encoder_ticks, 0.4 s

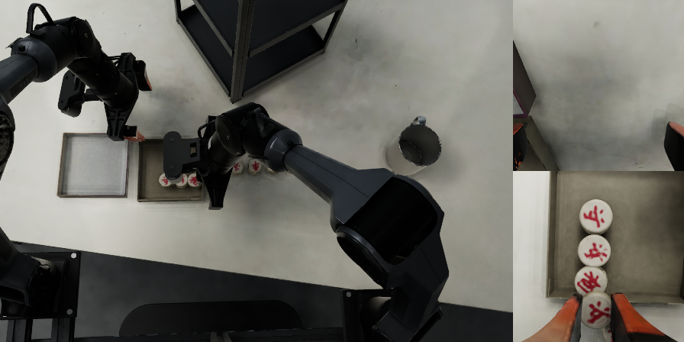R joints 44 117 -74 20 46 -64, 222 47 41, -8 26 -96, 99 17 -4, 23. L joints -11 110 -65 -25 53 -84, 331 184 29, 2 -32 -95, 100 5 0, 100. Camera -2 0 858, 28 -6 -96, 11 -99 9
2547,3376,1209,2277,2572,1318,23,1928,3297,1310,1766,2656,1092,100

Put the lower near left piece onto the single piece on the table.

2432,3304,1322,2310,2554,1172,12,1928,3297,1310,1766,2656,1092,100
